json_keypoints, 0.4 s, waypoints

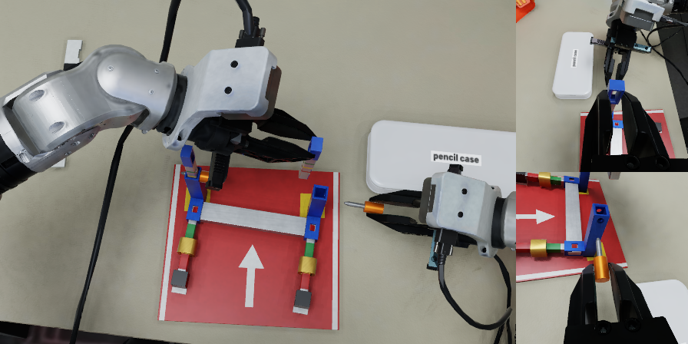R 310 -112 80, 6 87 -48, 98 4 21, 11. L 310 -20 205, 11 -89 -44, -99 -9 -6, 13. Camera 99 -29 689, 34 8 -94, 23 -97 0
{"right": {"points": [302.6, -217.1, 137.9, 294.9, -113.0, 76.6, 325.6, -111.6, 83.2]}, "left": {"points": [296.6, 86.4, 258.1, 293.8, -22.0, 204.3, 326.2, -18.9, 206.2]}}

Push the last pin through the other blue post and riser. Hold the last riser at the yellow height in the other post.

{"right": {"points": [305.8, -209.7, 140.9, 303.8, -105.3, 81.0, 323.1, -104.0, 85.9]}, "left": {"points": [302.1, 76.1, 252.4, 301.3, -33.2, 202.0, 321.2, -31.6, 202.0]}}
